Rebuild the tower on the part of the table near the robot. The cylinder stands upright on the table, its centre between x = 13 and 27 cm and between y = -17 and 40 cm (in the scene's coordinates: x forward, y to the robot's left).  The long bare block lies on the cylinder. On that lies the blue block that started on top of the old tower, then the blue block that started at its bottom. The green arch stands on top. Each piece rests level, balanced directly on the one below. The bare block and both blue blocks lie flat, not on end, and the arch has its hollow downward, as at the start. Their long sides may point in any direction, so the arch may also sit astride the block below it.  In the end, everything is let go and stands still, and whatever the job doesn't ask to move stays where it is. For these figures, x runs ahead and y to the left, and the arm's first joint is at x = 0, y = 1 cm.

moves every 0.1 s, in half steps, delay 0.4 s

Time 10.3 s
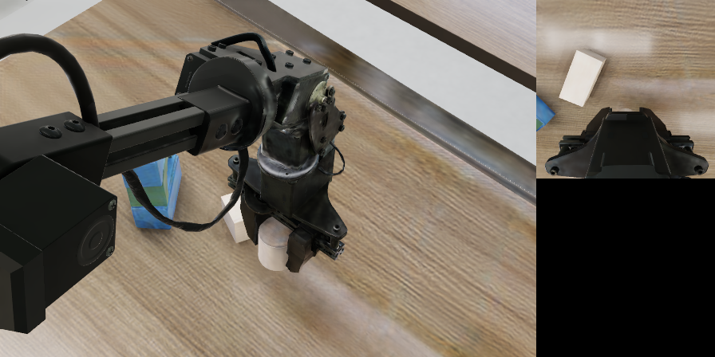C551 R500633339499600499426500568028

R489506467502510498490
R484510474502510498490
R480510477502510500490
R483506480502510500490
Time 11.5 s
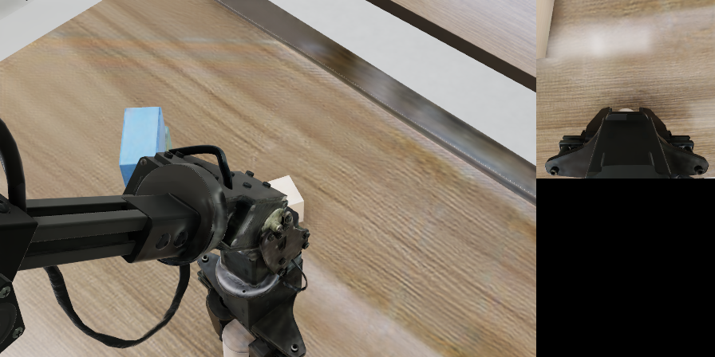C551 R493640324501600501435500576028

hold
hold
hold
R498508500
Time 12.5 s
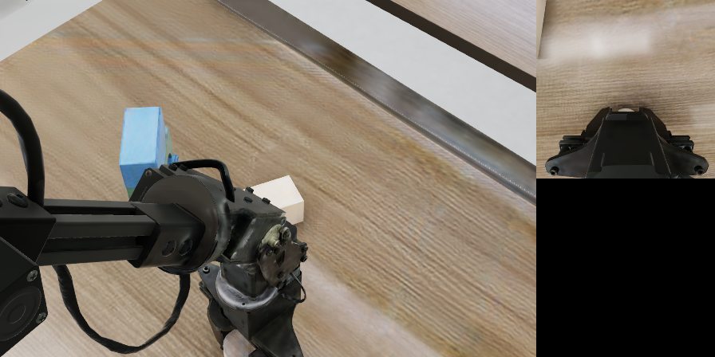C551 R493643324501600501435500576028

hold
hold
hold
R499470504500500500513
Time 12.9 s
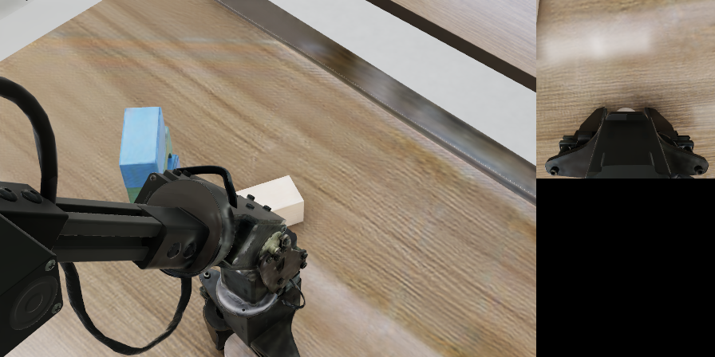C551 R493645324501600501436500577039

R499438508500500500513
R500416516500502498508
R508408527505508495500
R505416550506512497500
R506424566504516497500
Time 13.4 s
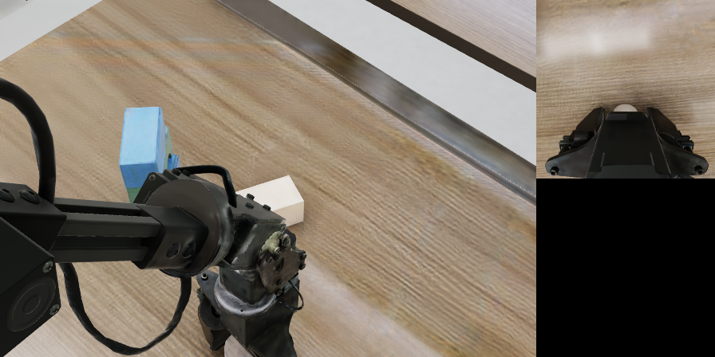C551 R492643322499600499436500577047

R504458580504514497500
R502490583502512498500
R498510569496508501500
R499522565496508501500
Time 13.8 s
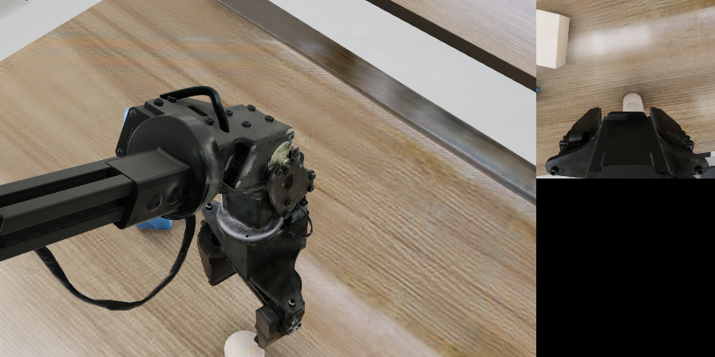C551 R493627328499600500443500583051

R501530561498510500500
R500532557498508500500
R497522537
R498518531500506500500
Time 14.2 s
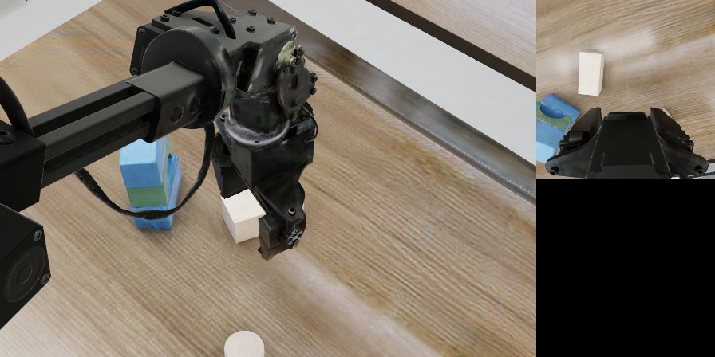C551 R495624343500600502452498588051

R500518530502510500500
R500518530502508500500
R498514525500506500500
R499510520
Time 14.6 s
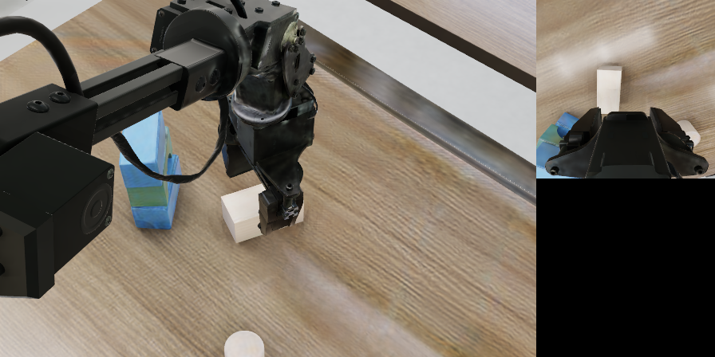C551 R495630351499600500457500590051

R498506516
R497508510
R497510507
R499512506
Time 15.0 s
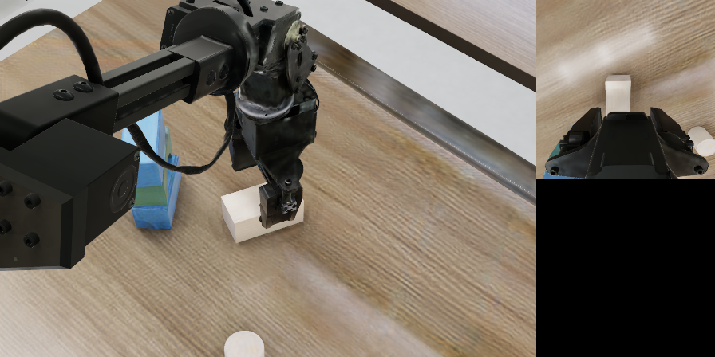C551 R495633355499600500462500593051

R496514503
R498508502
R496502503
R496500503
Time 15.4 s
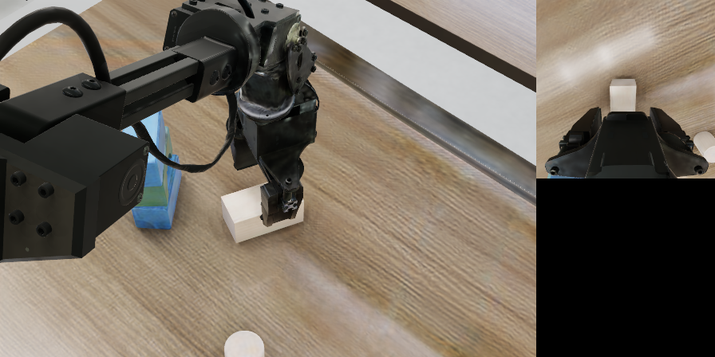C551 R496635356500600500462499593051

hold
hold
hold
hold
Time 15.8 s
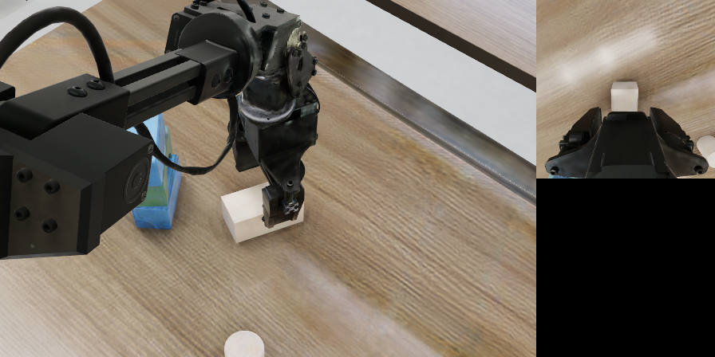C551 R496636357500600501462499593051

hold
hold
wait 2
R502510498
R506522497
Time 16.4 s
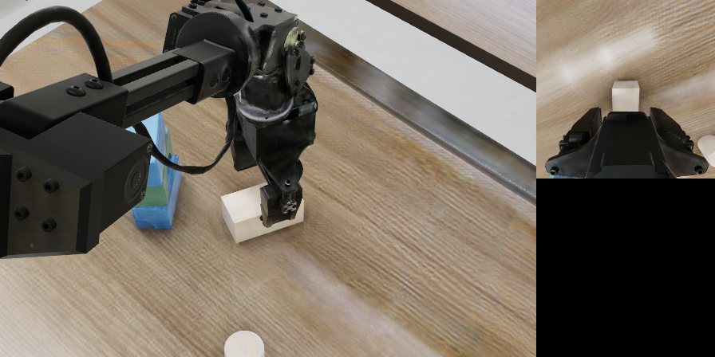C551 R495636357500600501462499593051

R505528495
R505530493
R505526495500502500495
R503526495500502500495
R503518495498500500489
R503514495498500500492
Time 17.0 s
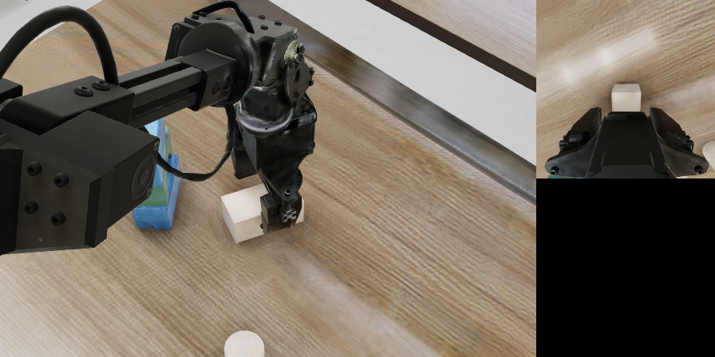C551 R496639357500600501462499593051

R504508497500500500473
R504502499500500500477
R504500497500500500487
R504500497500500500488
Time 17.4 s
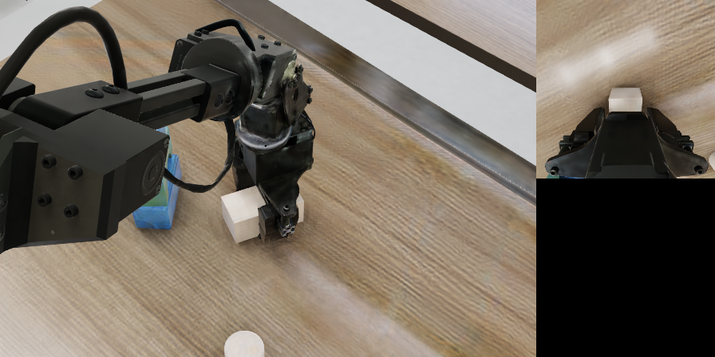C551 R495644357500600501462499593040

R504500497500500500488
R504500497500500500488
R500478502
R499454504
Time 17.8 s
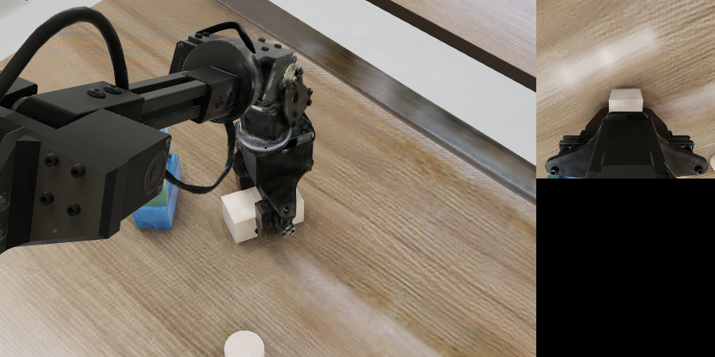C551 R496644357500600501462499593030

R497454492500492500490
R500462486504484497490
R500470472504472497490
R496478462500464500490
R500478458500464500490
R502478459502462500490
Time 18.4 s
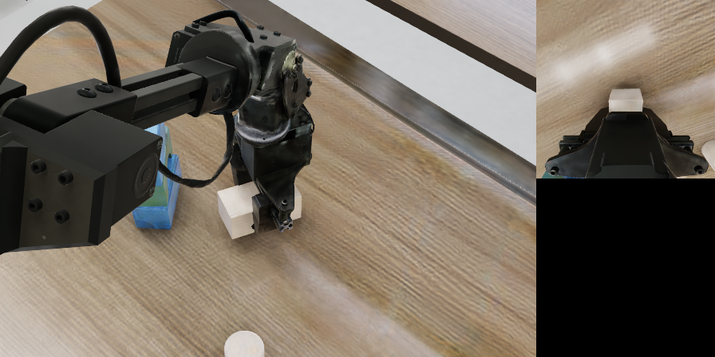C551 R495639356500600501459499591030

R502478457504462499490
R502480457504464499490
R502480459504464497490
R500480460504462497490
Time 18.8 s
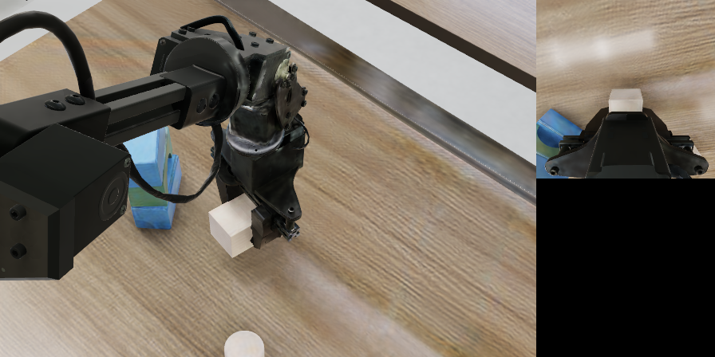C551 R493636348499600499436500577030

R498480460504462499490
R500482460502464500490
R502482459504464497490
R500484458504462497490
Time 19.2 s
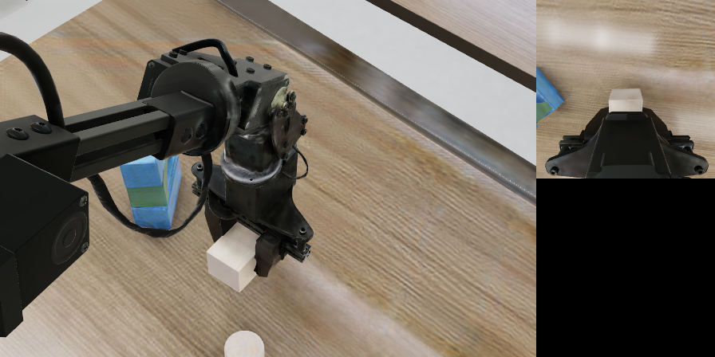C551 R493634339499600499417499555030

R502486455504462497490
R502488459504468497490
R502490475504480497490
R503494479502478498490
